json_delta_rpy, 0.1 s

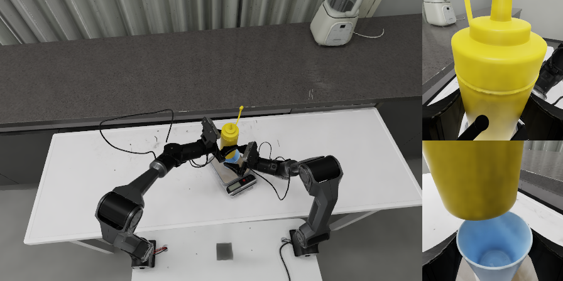R 331 -52 102, 45 86 -25, 89 -47 0, 72. L 326 -43 243, 36 -88 -31, -93 -38 -1, 62. Camera -131 46 1018, 51 -2 -86, -6 -100 -1

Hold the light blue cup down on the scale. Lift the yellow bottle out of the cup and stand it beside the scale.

{"right": {"rotation": {"roll": -0.1, "pitch": -0.2, "yaw": 0.0}, "grip": 0.64}, "left": {"position": {"x": -2.1, "y": 13.6, "z": -0.7}, "rotation": {"roll": 0.1, "pitch": 0.1, "yaw": 3.9}, "grip": 0.51}}
